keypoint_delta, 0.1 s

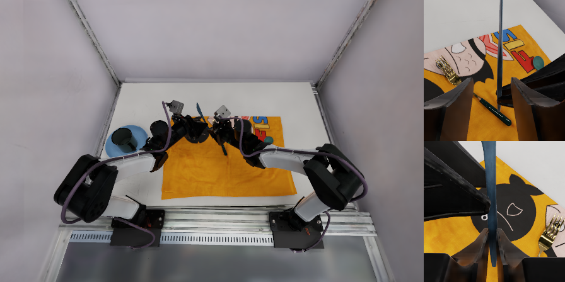R -9 694 444, -74 22 64, 66 0 75, 7. L -46 662 457, 68 6 73, 68 -44 -59, 39. Camera 850, 0 87 49, 100 0 0

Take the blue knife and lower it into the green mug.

R500502500507501507497501496 L507492506500488503493491508
